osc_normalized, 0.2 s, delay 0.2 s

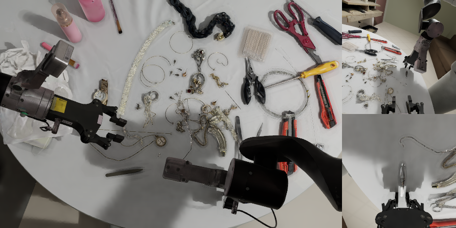R 263 -126 11, 0 -2 -100, 97 -26 0, 18. L 378 113 121, -23 -85 -47, -93 6 36, 31. Camera 246 5 743, 25 0 -97, -1 -100 0

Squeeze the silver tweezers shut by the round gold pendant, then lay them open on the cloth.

[0.004, -0.003, 0.199, -0.002, -0.005, 0.002, 0.52, 0.000, 0.000, 0.000, 0.000, 0.000, 0.000, 0.09]
